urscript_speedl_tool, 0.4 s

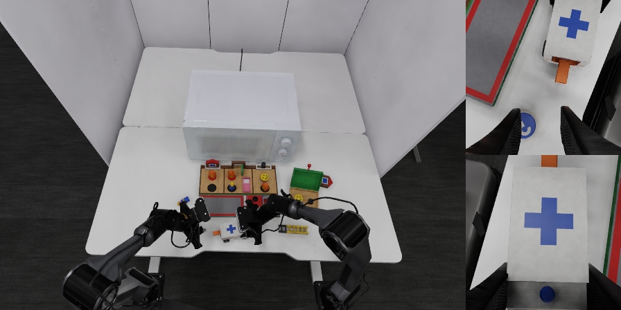R 61 1024 306, -48 87 -9, -18 1 98, 54. L -91 959 293, 38 90 19, 39 3 -92, 31. Camera 1073, 2 85 52, 100 -2 0

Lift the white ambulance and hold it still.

speedl(in_tool([-0.001, 0.002, 0.001, 0.01, 0.00, 0.00]), a=5) # right
rq_move(148) # right
speedl(in_tool([0.008, 0.024, 0.081, -0.23, -0.09, 0.27]), a=5) # left
rq_move(178) # left
